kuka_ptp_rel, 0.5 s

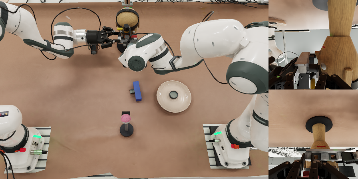R joints 70 21 -17 -116 -80 143 -57, 496 -44 194, 79 -1 -61, 3 100 2, 19. L joints 12 49 -38 -108 -90 116 -25, 527 50 188, -4 -100 4, 100 -4 2, 49. Camera -202 -9 1072, 42 -2 -91, -3 -100 1

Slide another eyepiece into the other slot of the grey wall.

R: PTP_REL {A1 0.04, A2 0.02, A3 -0.05, A4 0.00, A5 0.03, A6 0.02, A7 0.00}
R: GRIP(0.0)
L: PTP_REL {A1 -0.14, A2 -0.42, A3 0.20, A4 -0.15, A5 -0.28, A6 0.16, A7 -0.08}
L: GRIP(8.1)
